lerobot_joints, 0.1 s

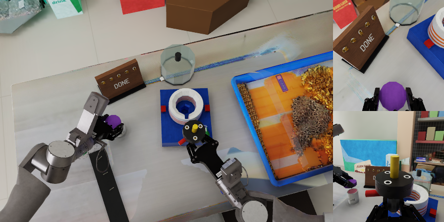R joints -9 52 -53 -118 17 -19 -44, 374 -120 146, 95 30 1, 30 -95 0, 20. L joints -60 50 81 -100 -68 34 -1, 504 88 92, 46 -54 -70, -76 -65 1, 49. Camera 160 26 985, 34 -11 -93, -31 -95 0
{"right_j1.pos": -9.3, "right_j2.pos": 51.8, "right_j3.pos": -53.5, "right_j4.pos": -118.0, "right_j5.pos": 16.9, "right_j6.pos": -19.1, "right_j7.pos": -44.2, "right_grip.pos": 28, "left_j1.pos": -60.4, "left_j2.pos": 50.4, "left_j3.pos": 81.5, "left_j4.pos": -99.5, "left_j5.pos": -67.9, "left_j6.pos": 34.0, "left_j7.pos": -0.7, "left_grip.pos": 70}

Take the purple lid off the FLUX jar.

{"right_j1.pos": -9.3, "right_j2.pos": 51.8, "right_j3.pos": -53.5, "right_j4.pos": -118.0, "right_j5.pos": 16.9, "right_j6.pos": -19.1, "right_j7.pos": -44.2, "right_grip.pos": 0, "left_j1.pos": -61.0, "left_j2.pos": 53.3, "left_j3.pos": 81.8, "left_j4.pos": -97.4, "left_j5.pos": -66.0, "left_j6.pos": 32.3, "left_j7.pos": -5.3, "left_grip.pos": 7}
